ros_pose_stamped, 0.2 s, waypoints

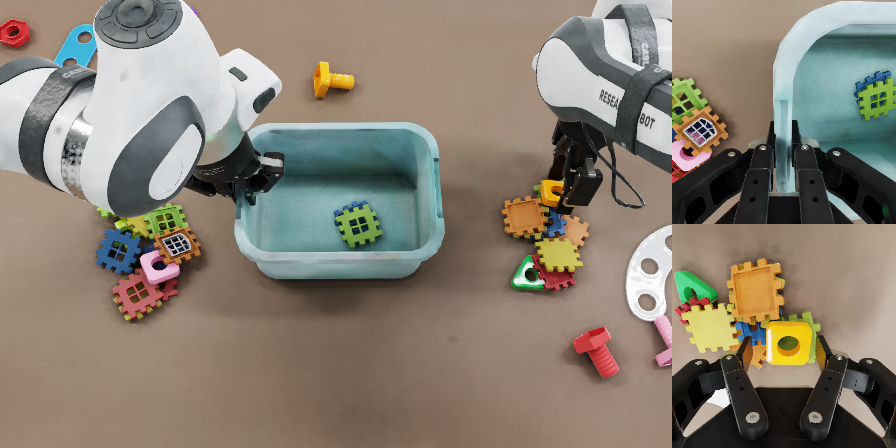R 554 -295 28, -33 2 -94, 94 -2 -33, 65. L 489 130 101, 1 -12 -99, 7 -99 12, 14. Camera 150 0 856, 38 2 -93, 6 -100 1
right_pose: {position: {x: 0.5539, y: -0.2945, z: 0.0276}, orientation: {x: -0.704, y: -0.690, z: 0.113, w: 0.124}}
right_gripper: {position: 0.0645}
left_pose: {position: {x: 0.4890, y: 0.1299, z: 0.1007}, orientation: {x: 0.998, y: 0.035, z: 0.005, w: 0.060}}
left_gripper: {position: 0.0143}

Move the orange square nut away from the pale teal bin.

right_pose: {position: {x: 0.5540, y: -0.2971, z: 0.0253}, orientation: {x: -0.706, y: -0.688, z: 0.119, w: 0.120}}
left_pose: {position: {x: 0.4887, y: 0.1300, z: 0.1011}, orientation: {x: 0.998, y: 0.030, z: 0.004, w: 0.055}}
left_gripper: {position: 0.0001}
